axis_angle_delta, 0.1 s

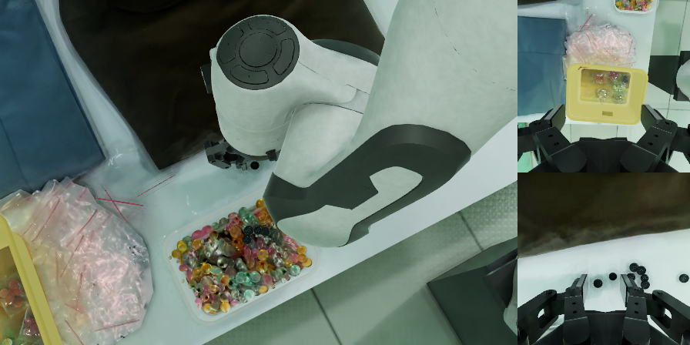R 339 -44 27, 0 0 -100, -20 -98 0, 38. L 324 308 313, -1 -1 -100, -100 -2 1, 85. Camera 138 66 854, 21 -12 -97, -48 -88 0

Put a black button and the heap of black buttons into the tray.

right position: 0.1 0.1 -0.3; rotation: 0.79 -0.27 0.55 0.1; gripper: 3.8
